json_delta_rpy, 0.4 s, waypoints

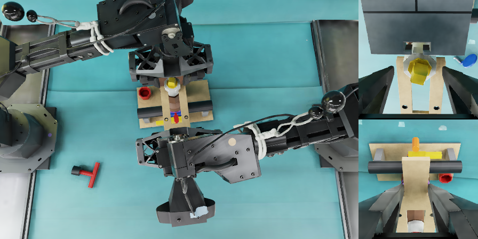R -57 9 234, 26 4 -96, -11 99 1, 23. L 73 24 252, 0 3 -100, 11 -99 -3, 49. Camera -158 -3 784, 26 2 -96, 0 -100 -2

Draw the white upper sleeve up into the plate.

{"right": {"position": {"x": -1.0, "y": 0.7, "z": 0.1}, "rotation": {"roll": -0.4, "pitch": -0.6, "yaw": 0.0}, "grip": 0.00}, "left": {"position": {"x": 10.0, "y": 0.0, "z": 50.0}, "rotation": {"roll": -0.7, "pitch": 0.5, "yaw": 0.0}, "grip": 0.74}}
